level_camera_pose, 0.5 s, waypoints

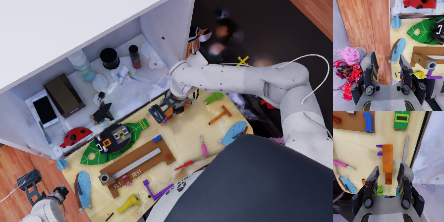R 16 1080 344, -21 97 -15, -61 0 79, 51. L -390 1009 15, -24 91 35, 82 0 57, 59. Camera 1150, 0 95 30, 100 0 0
R504770336479597485439500579051 L402752254476591535582500557059

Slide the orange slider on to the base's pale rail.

R504772335479597484439500579011 L402752254476591535582500557060
